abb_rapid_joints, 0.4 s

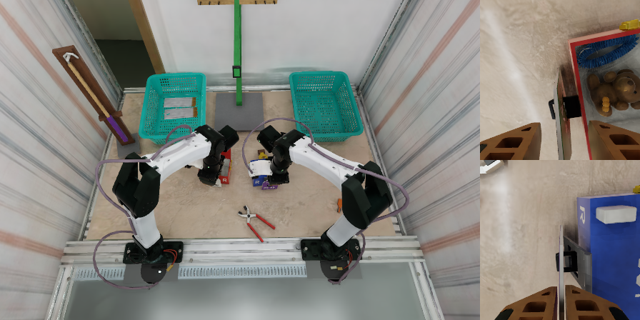R joints 38 92 69 -62 -6 -57, 230 -114 94, 0 12 -99, 100 7 1, 3. L joints -42 104 81 -70 -5 -114, 249 107 86, 1 12 -99, 96 -29 -3, 31. Camera -172 -3 950, 49 0 -87, -1 -100 -1
T_ROB_R: MoveAbsJ [37.7,92.3,68.5,-61.8,-5.9,-57.0], vmax, fine, tool0;
T_ROB_R: g_MoveTo 2.7;
T_ROB_L: MoveAbsJ [-41.7,103.7,80.6,-70.4,-5.3,-114.1], vmax, fine, tool0;
T_ROB_L: g_MoveTo 31.0;

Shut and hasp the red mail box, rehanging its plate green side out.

T_ROB_R: MoveAbsJ [36.3,96.6,72.4,-62.3,-6.2,-58.9], vmax, fine, tool0;
T_ROB_R: g_MoveTo 0.0;
T_ROB_L: MoveAbsJ [-41.7,103.6,80.0,-68.8,-5.4,-113.9], vmax, fine, tool0;
T_ROB_L: g_MoveTo 29.9;
